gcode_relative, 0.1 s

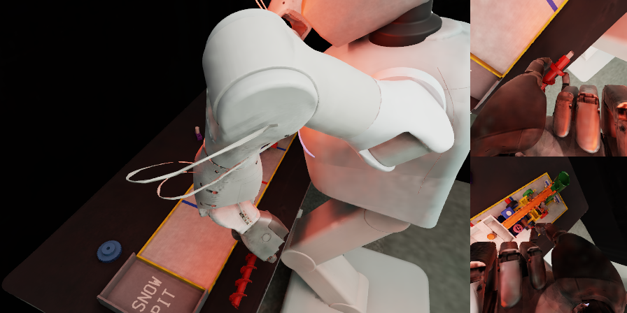R 300 -133 233, 40 -61 -68, 2 -74 67, 0, tips -43 -90 189, -43 -94 190, -28 -77 96, -8 -81 90, 9 -89 81. L 194 272 83, 13 -51 -85, -99 -1 -15, 35, tips -54 71 196, -53 115 196, -29 79 95, -10 81 92, 9 87 82. Camera 94 682 765, 27 -68 -68, -93 -36 0

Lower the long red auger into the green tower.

T2 G91 G1 X14.2 Y-17.7 Z0.1 A-2.7 B-2.6 C1.0 S0.0
